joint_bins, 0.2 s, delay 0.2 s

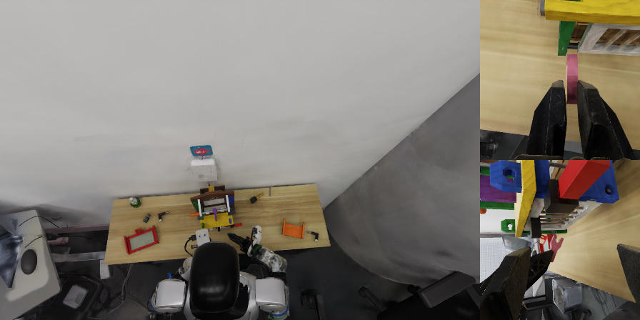R joints 2 -10 -3 -5 64 55 19, 199 -31 96, 52 79 -33, -2 -37 -93, 64. L joints -5 21 -39 -33 -62 35 78, 194 75 90, 57 9 -81, 16 -99 0, 8. Camera 30 -40 1205, 43 -2 -90, -1 -100 2

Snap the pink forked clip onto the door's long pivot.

128 128 128 128 128 128 128 201 123 126 131 132 124 133 131 0
